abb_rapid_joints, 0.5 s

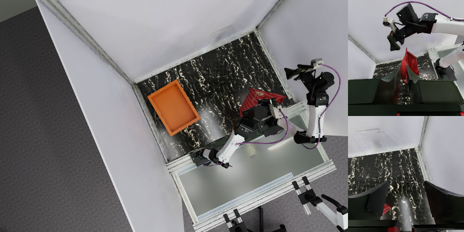R joints -22 61 75 -32 -14 -2, 320 -397 361, 94 -13 -30, -15 -99 -3, 84. L joints -52 97 124 -29 39 17, 199 -109 508, -1 -100 -3, -96 2 -28, 12. Camera 289 420 1354, 7 -2 -100, -42 -91 -1
T_ROB_R: MoveAbsJ [-22.4,60.7,74.5,-32.0,-13.9,-2.3], vmax, fine, tool0;
T_ROB_R: g_MoveTo 83.6;
T_ROB_L: MoveAbsJ [-52.1,96.5,124.3,-29.3,39.2,16.9], vmax, fine, tool0;
T_ROB_L: g_MoveTo 11.5;

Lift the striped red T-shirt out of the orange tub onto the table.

T_ROB_L: MoveAbsJ [-38.5,96.9,103.1,-13.5,51.1,13.7], vmax, fine, tool0;
T_ROB_L: g_MoveTo 0.0;
